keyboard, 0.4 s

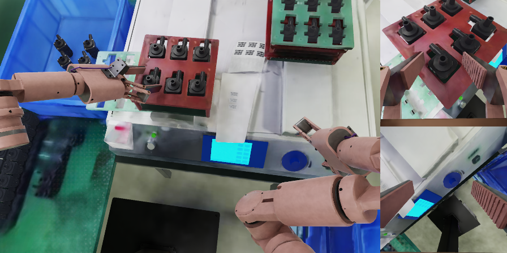R 239 620 157, 5 96 29, 62 19 -76, 81. L -141 574 325, 55 71 43, 63 -2 -78, 60. Camera 875, -7 94 33, 100 7 0

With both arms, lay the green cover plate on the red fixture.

R> a13 f5 w5 i1 q5 l1 x14 L> a5 r11 s2
